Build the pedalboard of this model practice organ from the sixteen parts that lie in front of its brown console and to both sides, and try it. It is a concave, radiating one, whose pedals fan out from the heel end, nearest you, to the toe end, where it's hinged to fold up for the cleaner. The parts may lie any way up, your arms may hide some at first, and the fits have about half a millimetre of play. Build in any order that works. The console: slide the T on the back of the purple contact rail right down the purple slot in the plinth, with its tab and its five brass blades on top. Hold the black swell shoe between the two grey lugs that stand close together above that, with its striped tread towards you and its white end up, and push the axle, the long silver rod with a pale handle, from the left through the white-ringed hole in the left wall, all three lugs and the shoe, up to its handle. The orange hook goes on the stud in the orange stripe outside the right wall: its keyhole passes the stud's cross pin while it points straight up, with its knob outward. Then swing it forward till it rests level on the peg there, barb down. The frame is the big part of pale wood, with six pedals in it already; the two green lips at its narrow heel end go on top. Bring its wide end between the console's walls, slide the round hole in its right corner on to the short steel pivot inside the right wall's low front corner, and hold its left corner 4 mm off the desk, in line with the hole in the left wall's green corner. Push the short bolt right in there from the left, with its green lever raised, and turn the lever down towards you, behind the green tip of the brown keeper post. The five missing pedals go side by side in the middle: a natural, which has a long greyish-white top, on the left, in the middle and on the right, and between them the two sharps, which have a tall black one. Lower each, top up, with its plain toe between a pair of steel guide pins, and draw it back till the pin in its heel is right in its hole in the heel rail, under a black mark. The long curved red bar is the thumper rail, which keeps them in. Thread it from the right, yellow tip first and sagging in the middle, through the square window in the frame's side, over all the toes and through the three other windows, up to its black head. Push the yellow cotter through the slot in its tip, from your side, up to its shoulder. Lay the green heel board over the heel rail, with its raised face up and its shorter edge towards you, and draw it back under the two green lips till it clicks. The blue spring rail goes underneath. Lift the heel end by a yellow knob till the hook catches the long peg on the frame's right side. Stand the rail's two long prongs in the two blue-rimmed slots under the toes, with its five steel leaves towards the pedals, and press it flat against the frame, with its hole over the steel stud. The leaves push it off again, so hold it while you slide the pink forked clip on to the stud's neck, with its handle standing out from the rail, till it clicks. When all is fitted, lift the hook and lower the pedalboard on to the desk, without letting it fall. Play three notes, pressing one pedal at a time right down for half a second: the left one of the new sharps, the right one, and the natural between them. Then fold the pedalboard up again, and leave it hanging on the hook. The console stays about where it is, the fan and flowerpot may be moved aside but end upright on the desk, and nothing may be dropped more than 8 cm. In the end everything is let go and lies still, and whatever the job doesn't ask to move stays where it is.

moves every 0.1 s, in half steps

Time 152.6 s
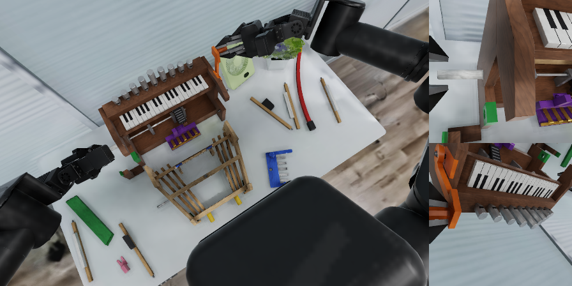C572 R501639368413549505464429561014e613597313 L410676301509581557546548425028e403592192

R488500493
R494498490505500503490
R504496489512500507490
R509496484517500510490
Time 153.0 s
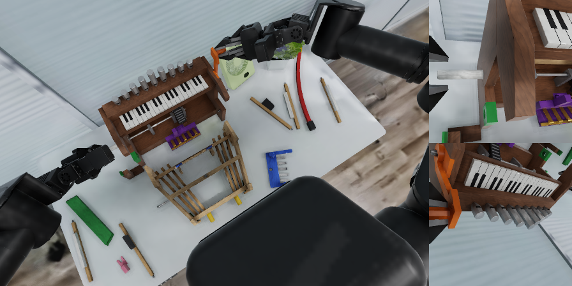C572 R500639367411546508466425556014e615597312 L410676301509581557546548425028e403592192

R511496481521500512490
R515496474525500517490
R519498471529500519490
R521502468529500519490
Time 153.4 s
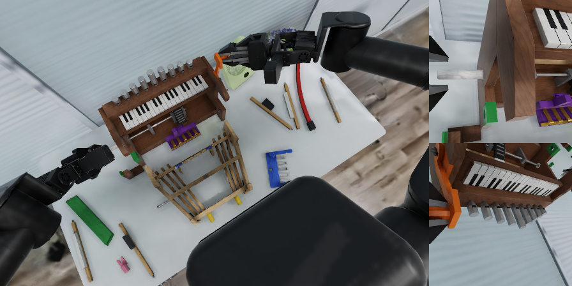C572 R503638363407534515475413542014e620595309 L410676301509581557546548425028e403592192

R519502467530498517490
R519506467530498517490
R520508470529500519490
R520512470529500519490
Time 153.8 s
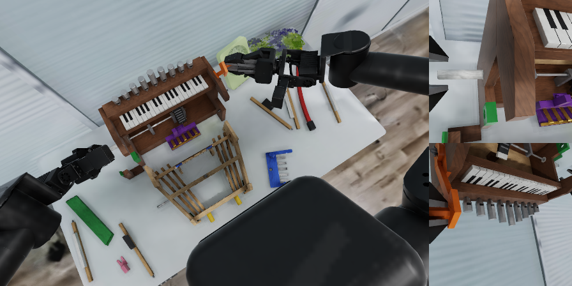C572 R507638356403513521490402517014e625595305 L410676301509581557546548425028e403592192

R518514469530500517490
R517516470530500517490
R517518470529500519490
R516520472529500519490
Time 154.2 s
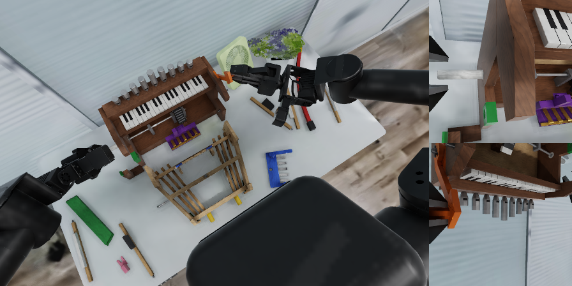C572 R510640351403497522502400497014e626596303 L410676301509581557546548425028e403592192

R516522472529500519490
R515524474529500519490
R514526476530500517490
R511528476530500517490
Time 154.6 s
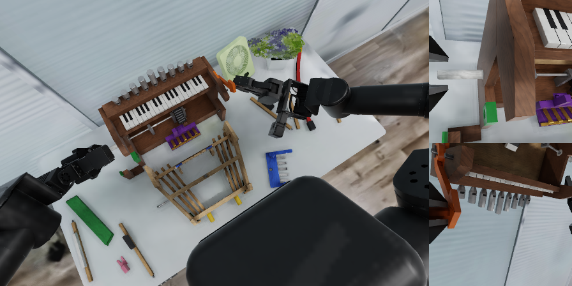C572 R513645345405476519518406471014e624603303 L410676301509581557546548425028e403592192

R510528478530500520490
R511530481529500519490e477554492
R507528483523500516490e478550490
R506522490516500512490
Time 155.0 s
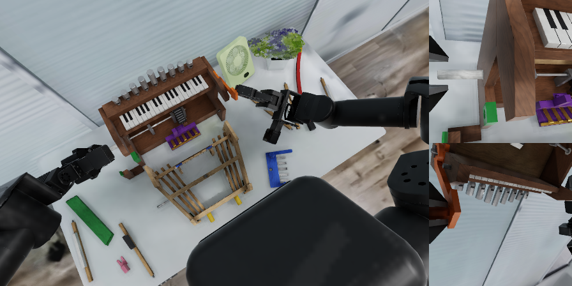C572 R515649342409461513529416453014e620612302 L410676301509581557546548425028e403592192

R502518492514500508490
R502516492514500508490
R502516492512500507490
R501514494510500506490
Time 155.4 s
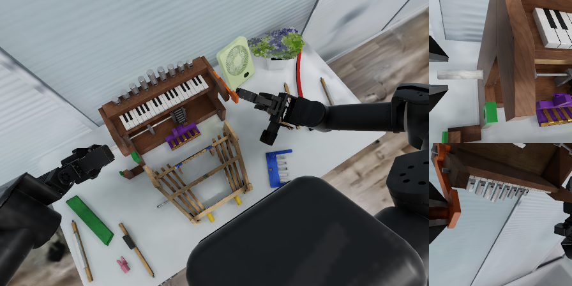C572 R516652341411455509534423445014e616617301 L410676301509581557546548425028e403592192

R501514494510500506490
R501516494512500507490
R500512496507500504490
R499508497
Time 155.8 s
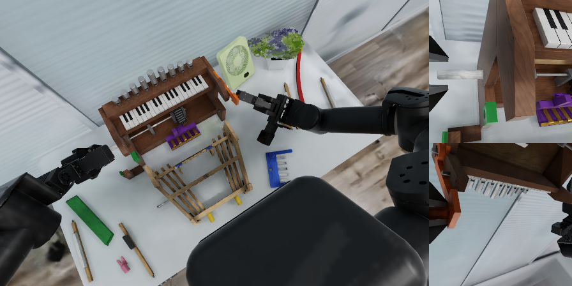C572 R516654340413451506537428441014e614620301 L410676301509581557546548425028e403592192

R499506497
R499504497
R499504497
R499504497
R499506497
R499506497
R499504497
R499504497
R499504497
R499504497
R499504497
R498504499500500500514
R498502499500500500512
R498500499500500500509
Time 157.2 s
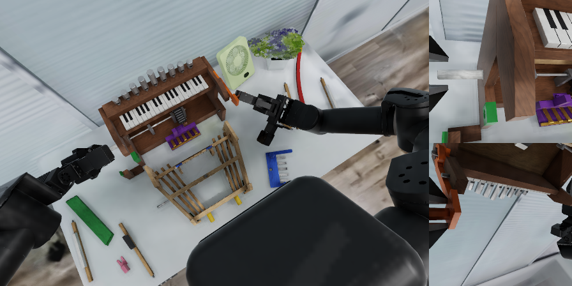C572 R516654341413451506536428440023e614621301 L410676301509581557546548425028e403592192

hold
hold
hold
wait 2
R520504505500500500509 L518500480499500497506
